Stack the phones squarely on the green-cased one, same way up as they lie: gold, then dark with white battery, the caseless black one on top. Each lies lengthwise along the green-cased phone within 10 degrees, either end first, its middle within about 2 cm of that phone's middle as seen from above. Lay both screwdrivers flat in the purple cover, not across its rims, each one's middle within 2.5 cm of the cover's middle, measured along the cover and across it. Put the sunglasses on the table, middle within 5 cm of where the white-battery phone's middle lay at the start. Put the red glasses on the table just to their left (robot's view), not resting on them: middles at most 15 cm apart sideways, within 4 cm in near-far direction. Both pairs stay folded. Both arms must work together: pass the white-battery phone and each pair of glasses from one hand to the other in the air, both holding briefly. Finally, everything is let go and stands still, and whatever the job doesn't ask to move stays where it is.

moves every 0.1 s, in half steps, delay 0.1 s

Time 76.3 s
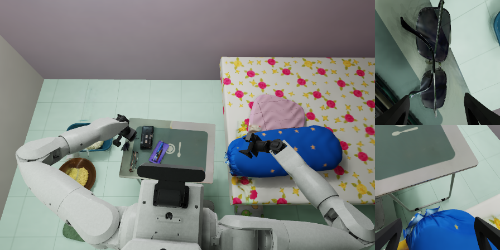C566 R580796348435570530541499591080e646712238 L409829372499600497412500548059e349717304

L504516500
L504516498
L506518496
L506518496
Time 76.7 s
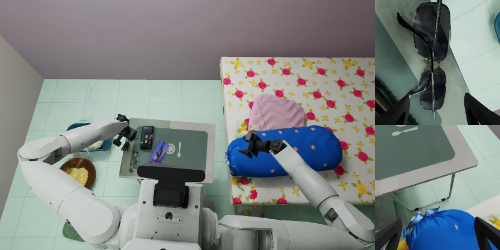C566 R580796348435570530541499591080e646712238 L409830373499600497412500548059e349718305

L504516498e504524494
L504516498e503526492
L501522490
L497526486
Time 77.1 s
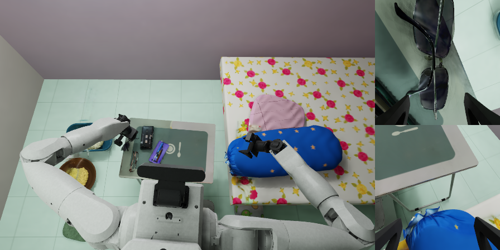C566 R580796348435570530541499591080e646712238 L410832374499600498412500548059e350720305

L502520494
L508516497
L508516499e506522496
L506516500e506524494
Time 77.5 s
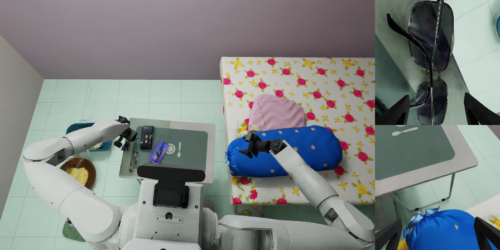C566 R580796348435570530541499591080e646712238 L409836373499600498412500548059e351722305

L503522492
L501524486
L504520494
L506516498
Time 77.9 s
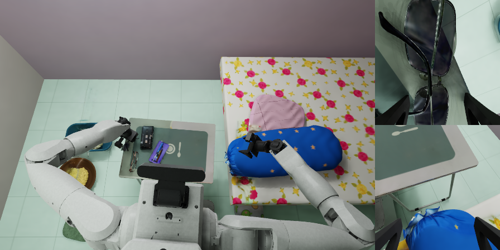C566 R580796348435570530541499591080e646712238 L409838372499600497412500548059e351725304

L500500500
hold
L500500498
hold
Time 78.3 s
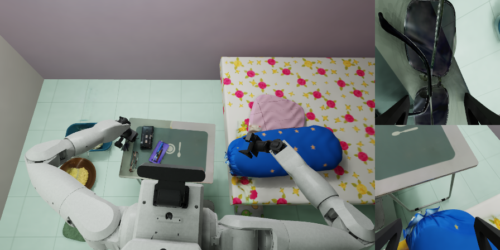C566 R580796348435570530541499591080e646712238 L409839372499600496412501548059e351725304

L506502500
L510502497
L510500497500498500495
L506500498500500500495
L504502498500500500490
L502502498500500500490
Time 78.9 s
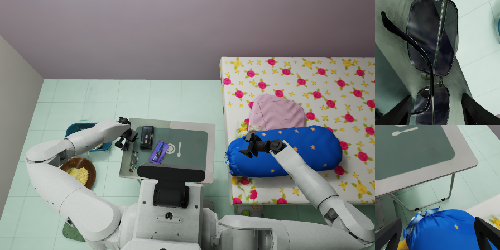C566 R580796348435570530541499591080e646712238 L409838372498600497412500547052e351725304

L504502498500500500490
L502502498500500500490
L504502498500500500490
L502500500500500500490
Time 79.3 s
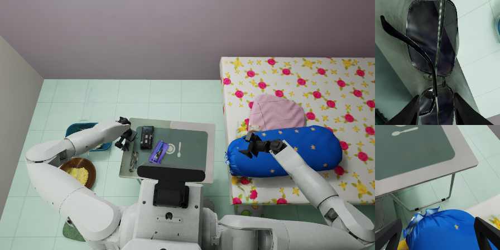C566 R580796348435570530541499591080e646712238 L409839372498600497412500547037e351725304

L500500500500500500490
L500500500500500500495
L500500500500500500495
L500494500500500500495
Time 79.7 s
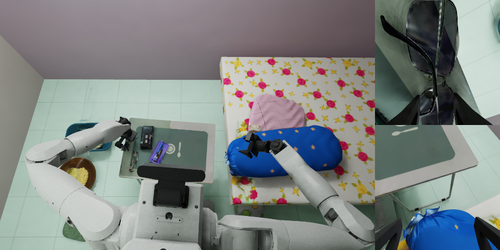C566 R580796348435570530541499591080e646712238 L409839372498600497412500547036e351725304

L500488500500500500505
L500470500
L500456504
L497440514
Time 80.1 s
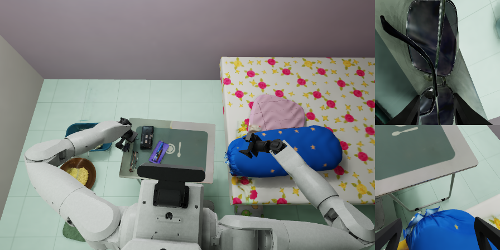C566 R580796348435570530541499591080e646712238 L411837370498600495412501548036e351723305

L496436520
L497450516
L497468508
L494488500
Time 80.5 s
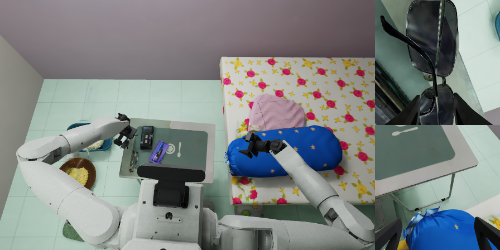C566 R580796348435570530541499591080e646712238 L411827373499600498412500548036e349716305

L494496496
L494498498
L496496498
L496498498
hold
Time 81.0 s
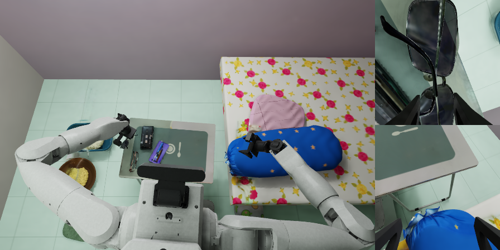C566 R580796348435570530541499591080e646712238 L411827372499600498412500547036e348716305

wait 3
R492502501 L508498499500494500500
R484502499 L518496497498488500500
R464504497500502502500 L541494491498478500500
R447508494502504504500 L562492491498470500500e514540503
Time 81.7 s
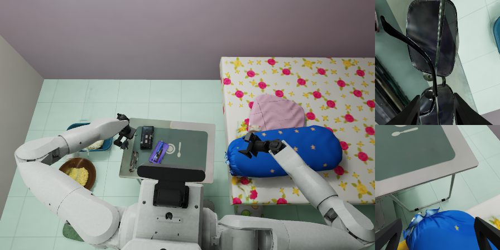C566 R578796349436570531541499591080e646713238 L411826371498600497408499540036e349717305

R433510489502504506500 L579494486496468498500e520552504
R425514484500504506500 L580502476494464498500e523554506
R447512488 L560512467492476497500
R445510488500502504500 L554512470492480499500
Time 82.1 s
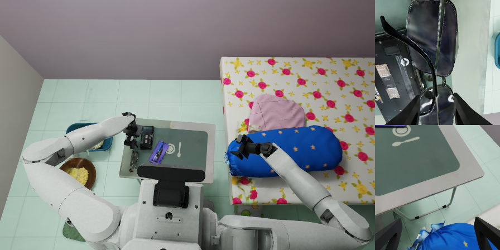C566 R566797347435568534544498590080e645717239 L423823371499600496402500518036e351722306

R437510491500504504500 L555502484496470500500
R451510492 L550494496498478498500e518538501
R441510486500502506500 L558492496498482498500e520546500
R435512489502506504500 L563502479494472498500e524546502
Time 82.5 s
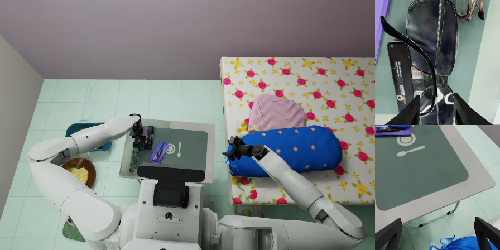C566 R556799346434566536547499588080e643723239 L431821370500600494400500500036e355727307

R449510490 L550516468492478499500
R441510486500500506500 L554508474494480498500
R435512491502504504500 L559496485496470498500
R451510494 L550490496500478498500
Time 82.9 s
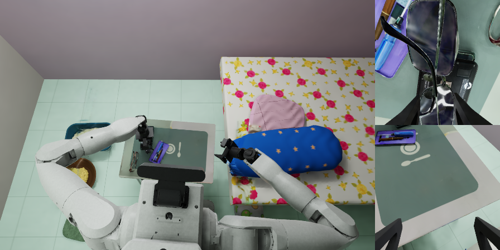C566 R546801344434564539550498587080e641729239 L440823365502599490402500481036e358733308

R439510487500502506500e478550496 L555494490498480498500
R435510487500504506500e473558494 L559494485496472498500
R447512488 L549498486496478496500
R439508487500500506500 L555496488498480496500e523528506
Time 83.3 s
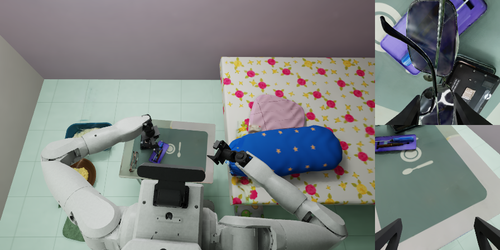C566 R535803343434562542552499585080e637738239 L450821364505599490407501463036e362735311

R437510491502504504500 L559494487498470498500e527534506
R449508494 L549500486496478498500
R439508489500502504500 L556500478496480496500
R435510493502504504500 L563496481496470498500
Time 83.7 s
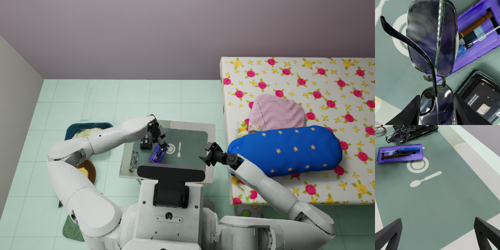C566 R524805341433560544554499584080e632747239 L459820363508599490415501447036e366740312

R452506498 L547496486496480498500
R448504498 L555494488498482496500
R456508505 L553494488498474496500
R461504511502502502500 L549496488498478496500
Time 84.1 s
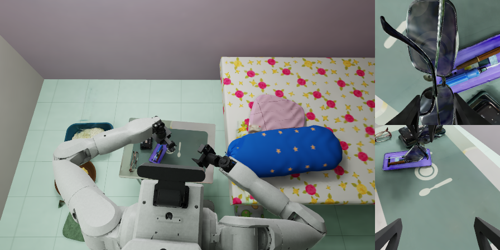C566 R514807340433559545555500583080e627755240 L468819361511599490427501432036e370743314

R467500513e472536502 L545498487498484496500
R481504511e478528502 L541496489498484496500
R484508507 L535496491500486496500
R486504507 L532496494500490496500
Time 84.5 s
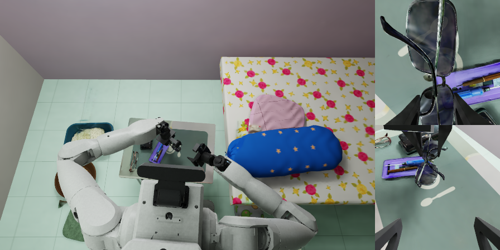C566 R508807341433558546556499583080e622761241 L475818359513599490437501423036e373746314

R488502507 L526498494500492498500
R492500507 L522498494500494498500
R492500507 L522498496500494498500
R492502507 L522498494500492498500
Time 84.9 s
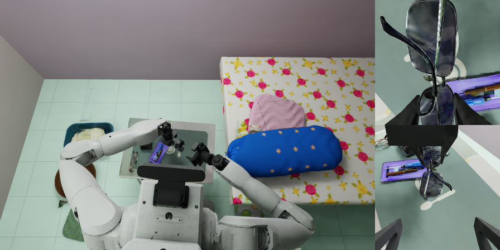C566 R507807343433557546556499583080e621763242 L478818358515599491442501419036e375748314

R493502509 L524496494500492498500
R494502506 L520498494
R496500504 L514498497e508512495
R500502500 L510498499e506512496
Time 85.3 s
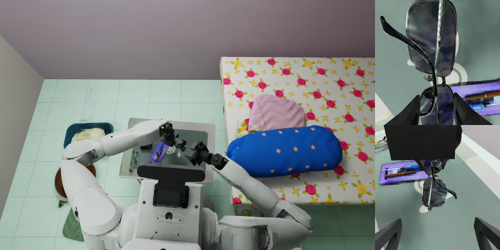C566 R506807344433557547556499583080e620764243 L481818358516598491445501416036e376749315

L506502496
L506502494
L506500496
L504500498
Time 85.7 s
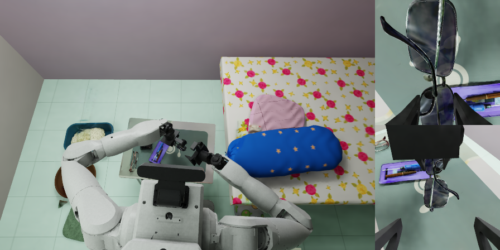C566 R506807344433557547556499583080e619764243 L481818358516598492445502416036e377750314

hold
hold
hold
hold
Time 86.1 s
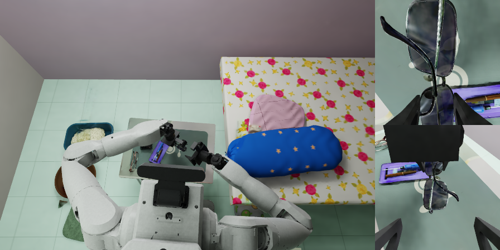C566 R506807344433557546556499583080e619764243 L481818357516598491445502416036e377750314

hold
R496504502
R490508507500502500500
R481514515
R475516518500504502500
R481512515
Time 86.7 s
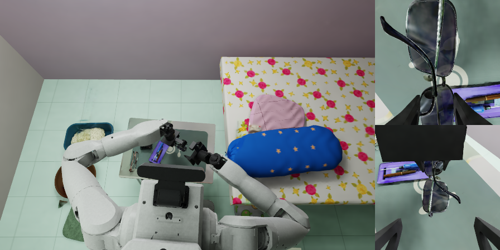C566 R504810345433558546557500582080e617766244 L481818357516598491445502416036e377750314

R485508513
R485508513502502500500
R487510515
R487506511
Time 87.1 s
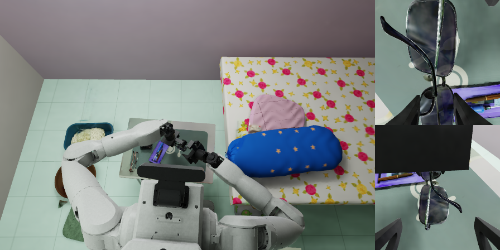C566 R501812348434558548558499582080e614769246 L481818357516598491445502416036e377750314

R489504509500502502500
R489504511
R489504511
R490502507
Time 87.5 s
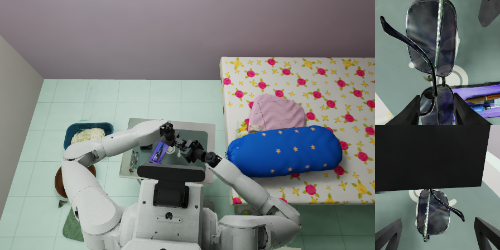C566 R499814349433557548558500581080e611771247 L481818357516598491445502416036e377750314

R494502506
R498502504502502500495
R500500504502502500495
R498498500500500500490
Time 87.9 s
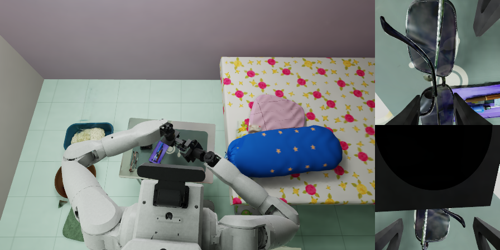C566 R498814350434557549559499581076e610772247 L481818357516598491445502416036e377750314

R498498500500500500490
R498498500500500500490
R498498500500500500490
R498498500500500500490
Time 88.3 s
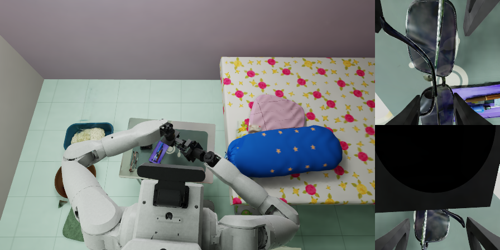C566 R498814350434557549559499581060e610772247 L481818357516598491445502416036e377750314

R500500500500500500490
R500500500500500500490
R500500500500500500490
R500500500500500500495
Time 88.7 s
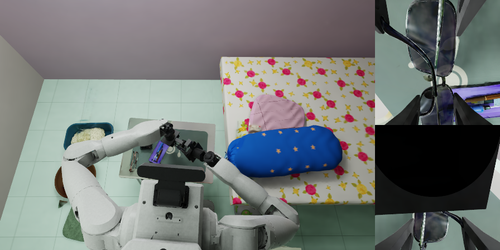C566 R498814350434557549559499581052e610772247 L481818357516598491445501416036e377750314

R500500500500500500495
R500500500500500500495
R500500500500500500505
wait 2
L500500500500500498525
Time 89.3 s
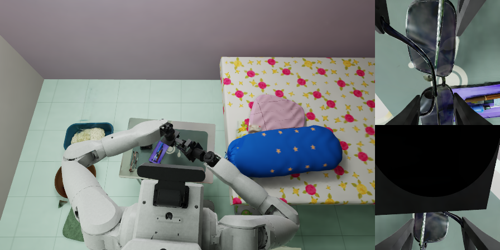C566 R498814350434557549559499581052e610772247 L481818357516598491445501416036e377750314

L500500500500500498525
L498500500500498500516
hold
R508498497 L488502505
